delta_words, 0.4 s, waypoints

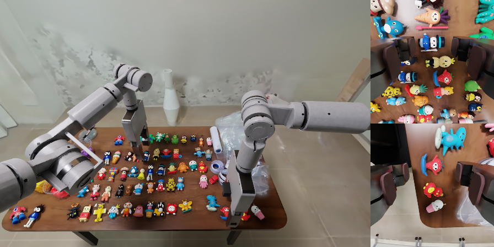R 170 733 287, 0 100 0, 8 0 100, 101. L -222 737 584, 0 100 0, 15 0 99, 80. Base. Camera 796, 0 68 73, 100 1 0

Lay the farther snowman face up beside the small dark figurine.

R right 0 tipaway 0 L down 10 near 4 tipaway 0 open 13 B500500500
